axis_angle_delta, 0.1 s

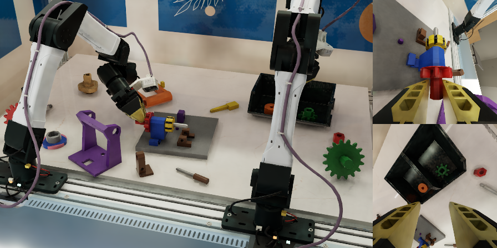R 460 -311 164, 24 -2 -97, -70 -69 -17, 51. L 257 85 70, -45 -73 -51, -72 -5 70, 20. Camera -816 -344 756, 82 23 -52, 27 -96 0

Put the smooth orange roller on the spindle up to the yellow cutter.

right position: -0.3 1.3 -1.8; rotation: 0.52 0.62 -0.59 6.8; gripper: 5.0
left rotation: 0.43 0.88 -0.19 0.1; gripper: 0.0
